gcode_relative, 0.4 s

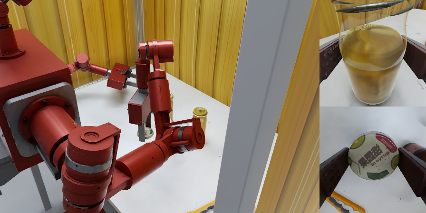R 323 -84 153, 0 0 -100, 81 58 0, 57. L 581 283 85, 71 -66 -25, -68 -73 0, 63. Camera -122 -747 815, 50 65 -57, 79 -61 0

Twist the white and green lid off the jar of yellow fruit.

T1 G91 G1 X5.7 Y5.0 Z11.3 A6.1 B-2.7 C2.4 S17.0
T2 G91 G1 X-2.3 Y-2.6 Z-14.0 A0.0 B0.0 C0.0 S22.0
